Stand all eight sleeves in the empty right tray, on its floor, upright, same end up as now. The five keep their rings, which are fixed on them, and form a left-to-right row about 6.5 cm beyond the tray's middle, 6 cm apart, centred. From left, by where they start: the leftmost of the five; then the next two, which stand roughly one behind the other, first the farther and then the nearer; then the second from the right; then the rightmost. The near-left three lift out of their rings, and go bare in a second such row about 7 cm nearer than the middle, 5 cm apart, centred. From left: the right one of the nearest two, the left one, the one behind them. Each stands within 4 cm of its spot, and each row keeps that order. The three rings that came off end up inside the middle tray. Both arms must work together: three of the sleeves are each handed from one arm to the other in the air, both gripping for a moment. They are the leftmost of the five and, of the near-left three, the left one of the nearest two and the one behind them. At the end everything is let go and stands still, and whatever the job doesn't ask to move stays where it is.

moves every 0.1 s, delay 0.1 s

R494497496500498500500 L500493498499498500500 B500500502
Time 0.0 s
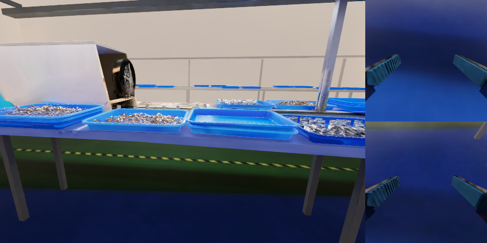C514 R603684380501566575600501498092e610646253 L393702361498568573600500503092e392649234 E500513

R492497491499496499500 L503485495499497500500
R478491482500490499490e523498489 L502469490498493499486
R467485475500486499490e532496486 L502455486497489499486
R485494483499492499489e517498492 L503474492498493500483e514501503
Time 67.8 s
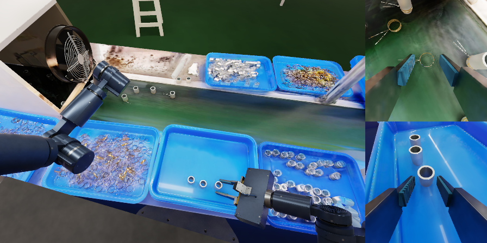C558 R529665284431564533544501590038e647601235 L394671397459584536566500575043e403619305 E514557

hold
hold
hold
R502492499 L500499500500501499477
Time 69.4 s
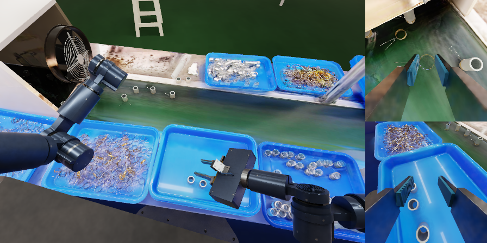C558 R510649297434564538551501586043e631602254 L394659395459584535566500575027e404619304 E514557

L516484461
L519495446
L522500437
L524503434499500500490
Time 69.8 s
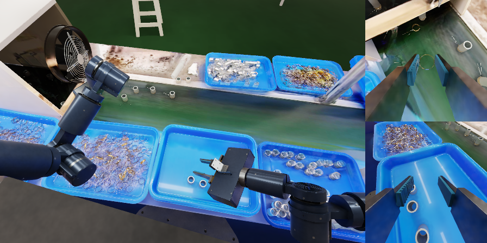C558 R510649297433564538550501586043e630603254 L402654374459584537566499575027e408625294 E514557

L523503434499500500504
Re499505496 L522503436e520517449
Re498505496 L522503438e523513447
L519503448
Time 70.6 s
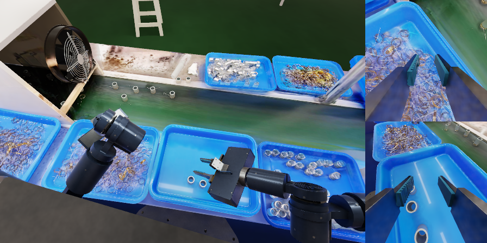C558 R510649297433564538550501586043e630603253 L417660335459584536566500575027e417635263 E514557

L500514498
L500507500
hold
hold
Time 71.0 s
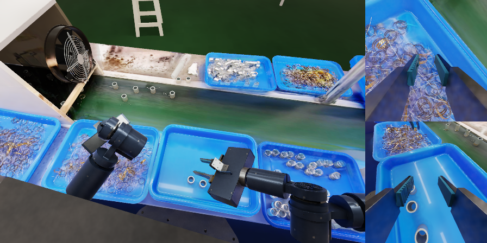C558 R510649297433564538550501586043e630604253 L417664334459584536566500575027e417635258 E514557

hold
L500500500500500500514
L500500500500500500510
hold
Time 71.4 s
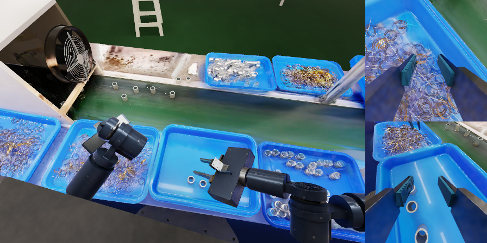C558 R510649297433564538550501586043e630604253 L417664334459584536566500575038e417635258 E514557

hold
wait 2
L502491498
L504483497
L504476497500501500500
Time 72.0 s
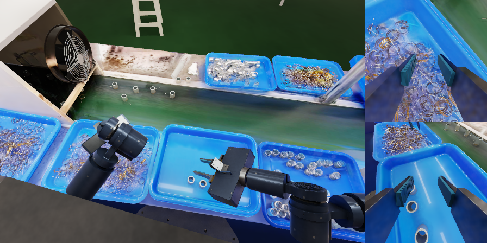C558 R510649297433564538550501586043e630604253 L417661333459584536566501575037e418635259 E514557

L504471499
L500482515501506500500e507497510
L497494530502512501500e496499509
L494498545503517501500
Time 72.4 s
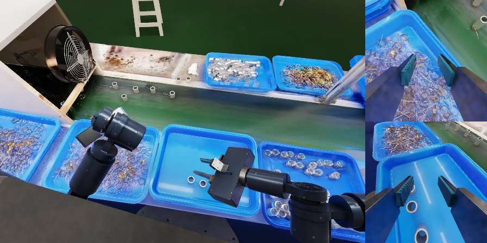C558 R510649297433564538550501586043e630604253 L418654339462583540573500568037e419634265 E514557

L492499557503521502500
L492499560503522502500
L492498562503523501500
L492498561504523501506
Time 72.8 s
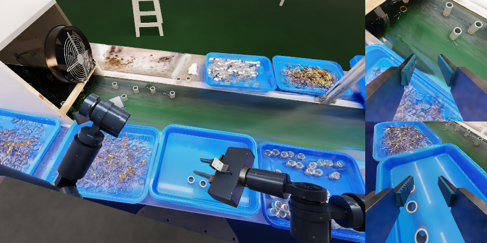C558 R510649297433564538550501586043e630604253 L415654364477581554592500539037e407633275 E514557

L491498561504523501506
L492498558503521501500
L492497555503520500500e468486526
L494502544503515500500e478488519
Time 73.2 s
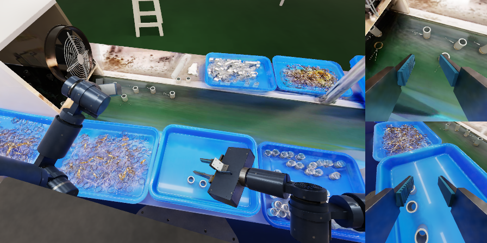C558 R510649297433564538550501586043e630604253 L412653390496578563600500506043e392630286 E514557

L497506535502509499500
L498508521501505500500
L499507512
L500505505
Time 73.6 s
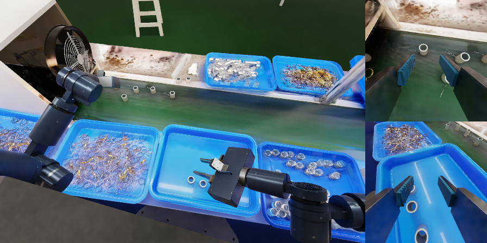C558 R510649297433564538550501586043e630604253 L411656400502576565600499498043e387627291 E514557

hold
hold
hold
L497506506
L494512511
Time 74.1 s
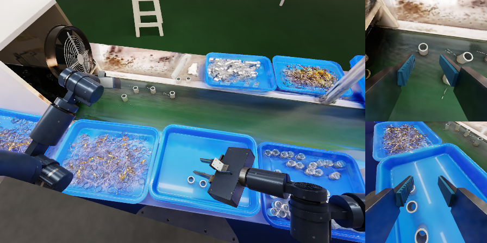C558 R510649297433564538550501586043e630604253 L411658401502576564600499497043e387626292 E514557

L495518518499499500500
L497523523
L499516518
L500509511
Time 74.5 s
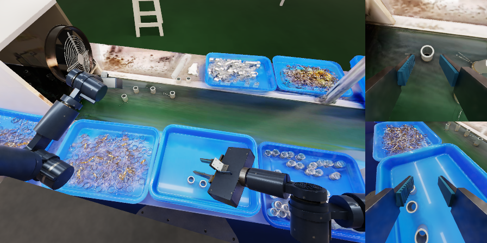C558 R510649297433564538550501586043e630604253 L409667409501577564600500498043e387625295 E514557

L501503506
hold
hold
hold
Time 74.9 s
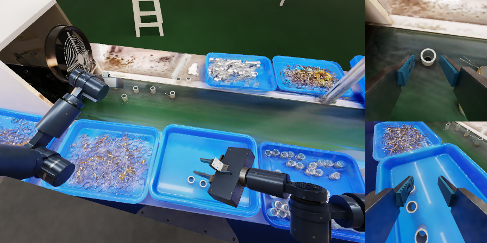C558 R510649297433564538550501586043e630604253 L409668411501577564600500498043e387624297 E514557

L500500500500500500475
L500500500500500500475
L500500500500500500492
L500500500500500500494
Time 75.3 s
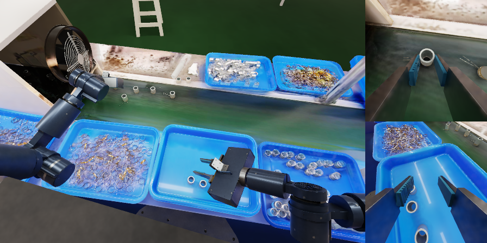C558 R510649297433564538550501586043e630604253 L409668411501577564600500498024e387624297 E514557

L500500500500500500494
L500500500500500500494
L500500500500500500504
hold
L500491499
L500483499
L507471492500501500500
L514460484500502500500
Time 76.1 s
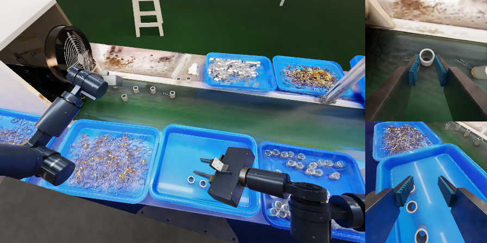C558 R510649297433564538550501586043e630604253 L410661409502577564600499498024e387624296 E514557

L521470472500512500500
L527483463501521500500
L530492456500526500500
L533495452500530500500
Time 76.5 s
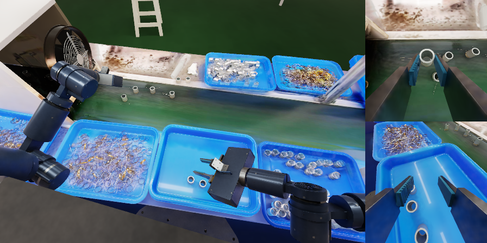C558 R510649297433564538550501586043e629604254 L422650395520576562595500470024e381625293 E514557

R492499503 L532495450500530500500
R484498507 L532495450499530500500
R471496512501497500500 L532495451499530500500
R462496516501496500500 L532495451500529500500
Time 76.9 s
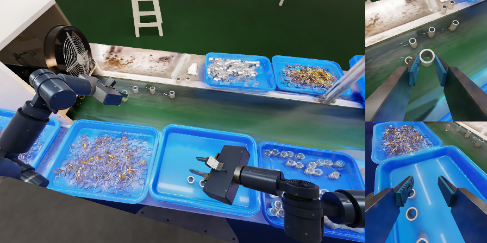C558 R503648301433564538549501587043e623603258 L436647373545576546572500430024e369623288 E514557

R459495518500496500500e462497520 L532495451500530500500
R459495518500496500500e461497517 L532495451499530499500
R462495515500497501500 L531494451499530500500
R466495514500497500500 L532494451500530500500
